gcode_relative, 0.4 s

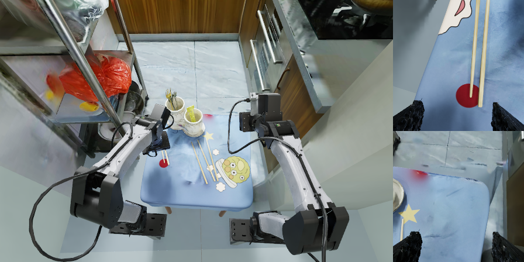R 367 -171 223, 68 11 -72, 16 -99 0, 59. L 278 188 107, 22 11 -97, 34 -94 -3, 60. Camera -102 19 869, 52 1 -85, 5 -100 2

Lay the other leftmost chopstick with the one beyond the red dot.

T1 G91 G1 X0.0 Y0.0 Z0.0 A0.0 B0.0 C0.0 S59.9
T2 G91 G1 X-0.1 Y-0.2 Z0.5 A-0.1 B-0.1 C0.1 S60.4
